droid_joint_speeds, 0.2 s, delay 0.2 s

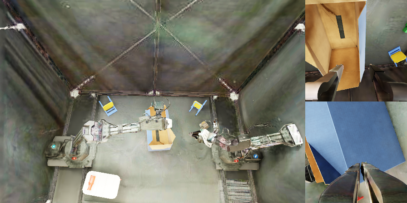R joints 7 -49 68 119 -36 -14, 77 -208 192, 42 74 -53, -22 -48 -85, 0. L joints 5 30 -40 21 107 -81, 113 8 244, 34 16 -93, -5 99 15, 49. Camera -234 23 1239, 44 -1 -90, 2 -100 1

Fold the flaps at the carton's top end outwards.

[0.00, 0.00, 0.00, 0.00, 0.00, 0.00, 1.00, -0.09, 0.04, 0.00, 0.15, 0.16, -0.09, 0.04]
